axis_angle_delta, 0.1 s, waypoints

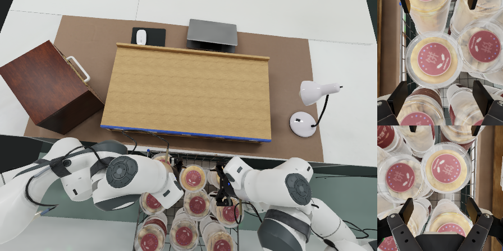R -13 -120 242, -3 43 -90, 100 4 -2, 87. L -11 -9 248, -4 -40 -91, -100 2 3, 87. Camera 2 -1 970, 27 -2 -96, 8 -100 4

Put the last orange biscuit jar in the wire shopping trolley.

right position: 2.2 -2.8 4.0; rotation: -0.92 -0.03 -0.39 3.9; gripper: 8.8
left position: 1.7 4.1 3.0; rotation: 0.55 -0.49 0.67 2.8; gripper: 8.8
